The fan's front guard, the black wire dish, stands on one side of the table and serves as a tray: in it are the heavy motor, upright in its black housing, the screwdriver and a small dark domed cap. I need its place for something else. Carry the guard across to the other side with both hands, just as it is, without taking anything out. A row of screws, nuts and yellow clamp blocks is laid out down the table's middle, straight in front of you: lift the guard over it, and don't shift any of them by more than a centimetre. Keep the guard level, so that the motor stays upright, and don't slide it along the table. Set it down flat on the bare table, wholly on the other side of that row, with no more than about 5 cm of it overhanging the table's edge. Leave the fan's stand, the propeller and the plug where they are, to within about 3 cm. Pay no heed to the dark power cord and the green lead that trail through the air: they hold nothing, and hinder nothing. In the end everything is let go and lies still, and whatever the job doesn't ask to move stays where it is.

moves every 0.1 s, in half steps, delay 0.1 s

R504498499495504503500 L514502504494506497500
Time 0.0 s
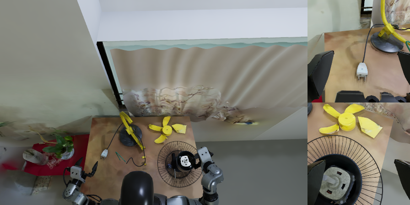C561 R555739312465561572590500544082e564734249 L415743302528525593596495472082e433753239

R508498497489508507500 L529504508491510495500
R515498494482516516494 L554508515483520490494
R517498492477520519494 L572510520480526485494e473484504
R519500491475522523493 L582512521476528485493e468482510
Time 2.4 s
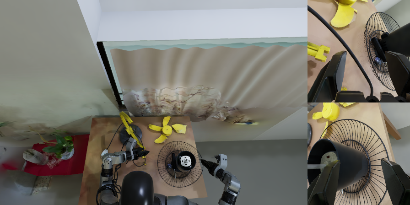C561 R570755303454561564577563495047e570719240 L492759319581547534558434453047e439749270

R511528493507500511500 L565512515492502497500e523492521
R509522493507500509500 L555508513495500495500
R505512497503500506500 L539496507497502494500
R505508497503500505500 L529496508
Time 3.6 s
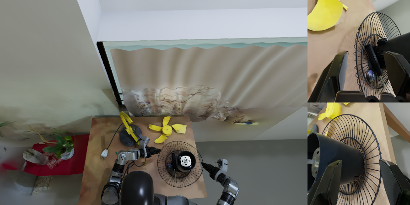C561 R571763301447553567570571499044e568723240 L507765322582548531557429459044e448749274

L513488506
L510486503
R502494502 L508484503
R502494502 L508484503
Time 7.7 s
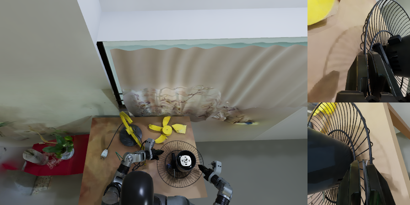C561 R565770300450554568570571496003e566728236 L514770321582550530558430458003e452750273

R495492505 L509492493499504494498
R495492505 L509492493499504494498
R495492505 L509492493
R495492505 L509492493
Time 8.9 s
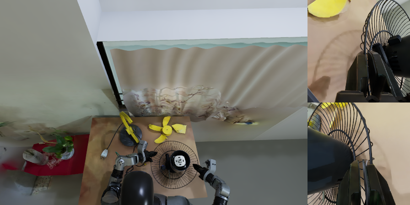C561 R554766300445554563571571501003e564729234 L501766316579549536561429464002e445753266

R419486503504484503497 L432482467503490494498
R419490501503484505497 L432484468503490496498
R419490501503484505497 L432486467501490496498
R417494499503484505497 L430488466501490496498
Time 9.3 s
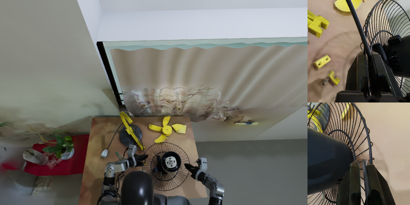C561 R542764300439554558570571508003e562732234 L487765311576549544564430469002e438754257

R415494501503484505497 L430490466501490496498
R415494501503484505497 L430490466503490496498
R413494498501484504497 L430490466503490494498e450476439
R411494498501484504497 L430490464503490494498e450472437
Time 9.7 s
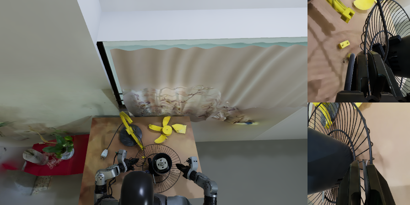C561 R529764300435554553570570515003e560736235 L474765306571549550566429475002e431753247

R411496498501484504497 L430488464503490496498
R411496498501484504497 L432490467503490496499
R410496496501484506497 L430490466503490496499
R408498496501484506497 L430492466503490496499
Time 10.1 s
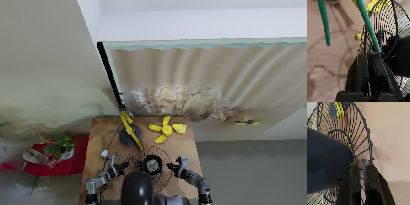C561 R516764299430554547569570521003e558740239 L461765301567549556568429481002e426748236

R406498493501484506497 L428492464503490496499e480462443
R406498493499482506497 L428492464503490496499e482460443
R406498491499482506497 L428494464503490496499
R406500491499482506497 L428494464503488496499
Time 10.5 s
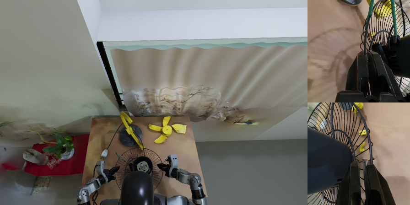C561 R501764299426554540566569529003e553745246 L446765294561548563569429488002e424742226

R403502489499482506497 L426496462502490498499
R403500489499482506497 L426494464502490498499
R403504489497482504497 L426498464502490498499
R403506487497482504497 L426500462500488498499
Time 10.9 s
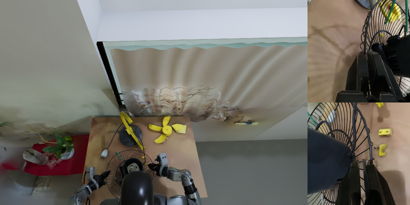C561 R489765299423554533563569535003e547749252 L434765289556547568570429493002e424738220

R401508487497482504497e433524531 L426502462500488498499
R401510487499482506497e432522527 L426502462502488500499
R429506488499488504497 L453498475502494500499
R437510487499488504497 L461502477502496498499
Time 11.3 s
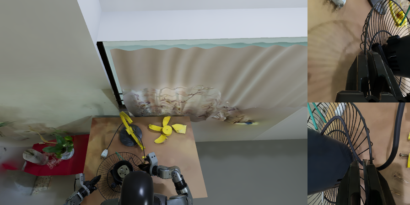C561 R476768298420554526560570539004e539752256 L423768283549548573570429500002e423735217

R439510490501488504497 L463506479502496498499
R435514489501488504497 L457508478
R451508487500490502497 L472502484502500500499
R461510489500492502497 L482506487
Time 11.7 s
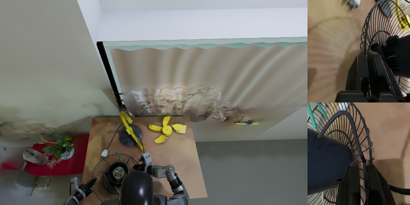C561 R469771297419554523558570541004e535753258 L417770281546547575569428503002e423734217

R467512489502492502497 L487508490502502500499
R467516489502494502497 L487512490
R469512490502494502497 L489508490
R473504490502494502497 L493502491
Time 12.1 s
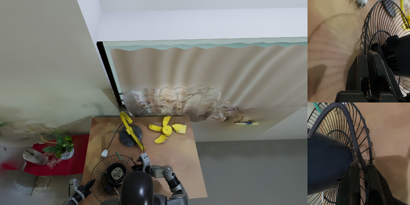C561 R467774297419554521558570541004e534753259 L415774280546548575569428503002e423735217

R477502491502494502497 L495500493502502502499
R479504491503496505497 L497500495
R479506491503496505497 L497502495
R477508491 L497506495
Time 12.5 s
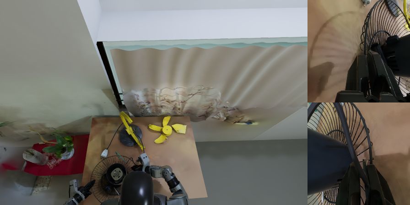C561 R467776297418554521557571542004e534753258 L415776280545548575570428504002e423735218

R477504491 L497502494
R479500491 L497500492
R481500489 L499498492
R481500489 L499496492
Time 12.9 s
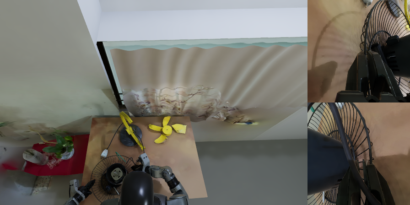C561 R467776298417552522556571542003e535753258 L415776280545547576570428503002e423736218

R481500489 L499496492
R481500489 L499496492
R481500489 L499496492
R481500489 L499496492
R481500489 L499496492
R491500495500496498519 L501498496500504500521
R500500500500496498519 L500500500500504500521
R511480506500494500524 L474488496495502503524
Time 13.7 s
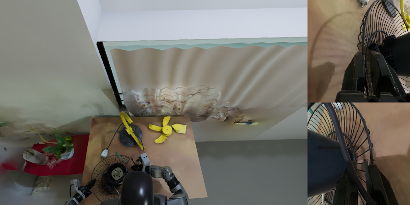C561 R467776299418552522557571542020e535752259 L417775282549542576567426498021e422735219

R522464513500494500512 L445474488491498507511
R530448520500494500512 L425460486491496509512
R532442520500494502507 L417454485491492507507
R517462508498494502500 L437472485491492507500
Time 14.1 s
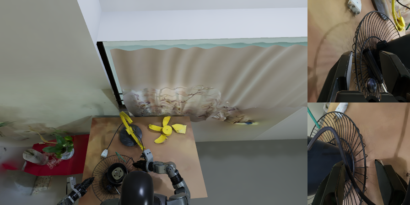C561 R474768304417552523556571543037e538751263 L409767282551542575567426496037e419732221

R503482496498494500500 L457490486491492507500
R491498489 L474504486493492507500
R489502488 L476506487491494509500
R489504490 L476506487491494509500
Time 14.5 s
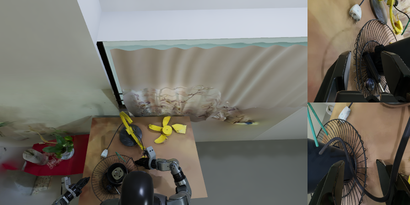C561 R475766305417552522556571542037e539750265 L408765282551541576566425496037e417730222

R489504490 L478508487491494509500
R493504491 L481506491495496507500
R495504493 L489504494495498505500
R498502498 L493504495
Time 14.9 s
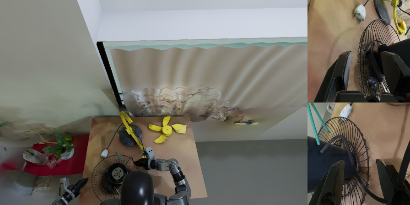C561 R474766304417552520555571543037e538750265 L405766281548544576568427500037e417729222

L496502497
hold
hold
hold
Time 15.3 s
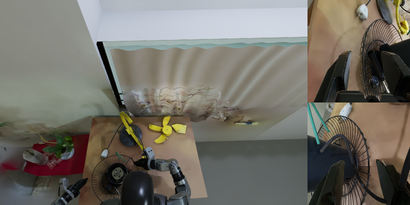C561 R474766304417552520555571543037e538750265 L405766281547546575569428501037e416729222

hold
hold
hold
hold
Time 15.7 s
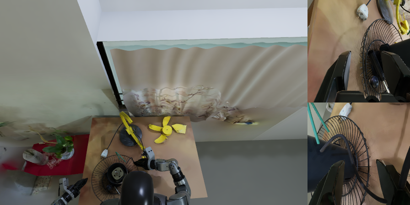C561 R474766304417552520555571543037e538750265 L405766281547546575569428501037e416729222

hold
hold
hold
hold
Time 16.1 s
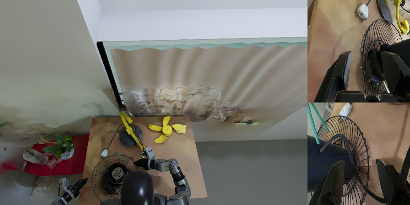C561 R474766304417552520555571543037e538750265 L405766281547546575569428501037e416729222

hold
hold
hold
hold
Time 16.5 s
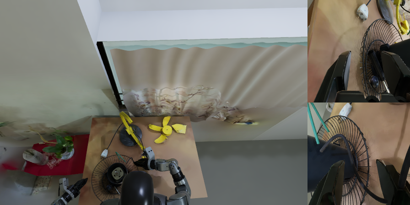C561 R474766304417552520555571543037e538750265 L405766281547546575569428501037e416729222

done
